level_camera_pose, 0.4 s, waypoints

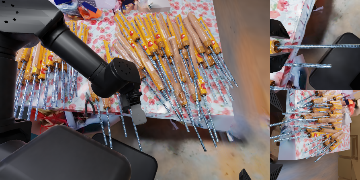R 393 514 -52, 2 59 81, 100 1 -4, 108. L -19 688 185, 1 100 1, -97 1 -26, 33. Camera 753, 0 92 39, 100 0 0
R598628237502559581600501496108 L495672296501600501403501474033

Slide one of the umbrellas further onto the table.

L495682296500600501403500474032
